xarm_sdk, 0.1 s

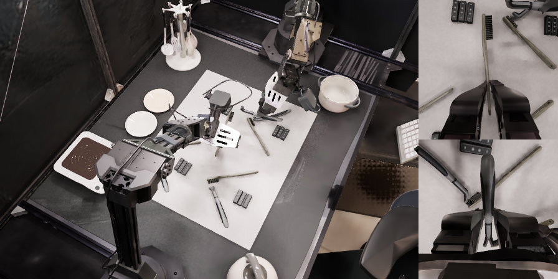R -35 -107 76, 22 23 -95, -18 96 19, 9. L 32 16 48, -5 -47 -88, -99 -8 10, 2. Camera -244 589 989, 27 -49 -83, -88 -48 0
right.set_servo_cartesian([-35.1, -107.4, 75.8, 168.7, 14.7, -172.1])
right.set_gripper_position(143)
left.set_servo_cartesian([31.8, 15.6, 48.3, 173.4, -27.2, -82.3])
left.set_gripper_position(35)

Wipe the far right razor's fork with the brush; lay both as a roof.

right.set_servo_cartesian([-33.3, -114.9, 69.1, 170.2, 14.7, -172.1])
right.set_gripper_position(0)
left.set_servo_cartesian([27.9, 9.8, 52.2, 173.4, -27.5, -82.9])
left.set_gripper_position(0)
